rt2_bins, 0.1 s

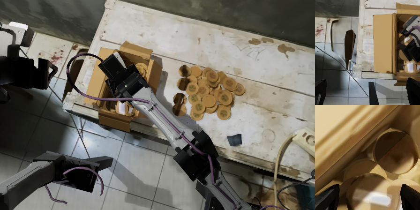R 372 198 55, 39 33 -86, 70 -71 5, 66. L 273 354 311, 48 0 -88, 0 -100 1, 90. Camera 148 3 787, 20 6 -98, 24 -97 -1

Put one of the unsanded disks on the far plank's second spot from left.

0 128 127 128 128 128 128 64 128 128 128 128 128 128 0
